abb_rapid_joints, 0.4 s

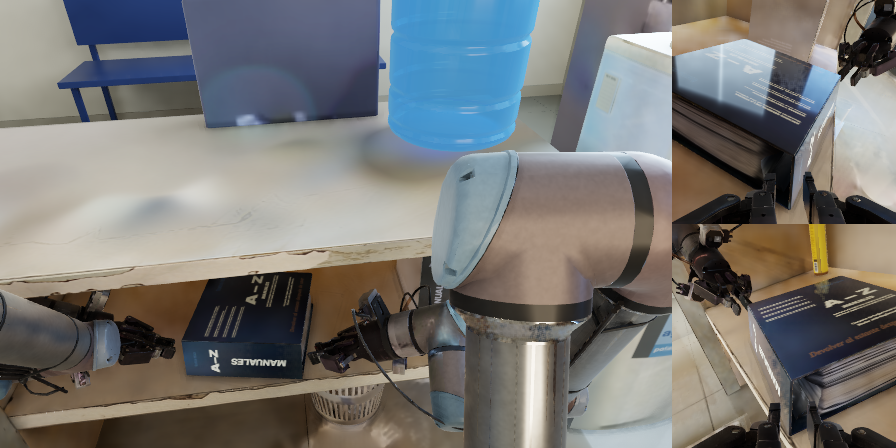R joints 80 -61 134 -186 -33 131, 519 -35 75, 35 78 -51, 84 -51 -21, 24. L joints 94 -57 111 -147 -146 -108, 577 259 71, 9 -82 -57, -95 -25 21, 25. Camera -89 -10 774, 83 -9 -55, -12 -99 -3
T_ROB_R: MoveAbsJ [80.0,-60.6,134.4,-186.4,-33.3,131.3], vmax, fine, tool0;
T_ROB_R: g_MoveTo 24.1;
T_ROB_L: MoveAbsJ [94.0,-56.8,110.7,-147.4,-145.9,-108.0], vmax, fine, tool0;
T_ROB_L: g_MoveTo 25.2;

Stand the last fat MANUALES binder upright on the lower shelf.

T_ROB_R: MoveAbsJ [85.6,-53.0,130.3,-198.1,-35.8,140.1], vmax, fine, tool0;
T_ROB_R: g_MoveTo 24.0;
T_ROB_L: MoveAbsJ [90.8,-54.1,113.5,-158.9,-145.5,-114.2], vmax, fine, tool0;
T_ROB_L: g_MoveTo 25.0;
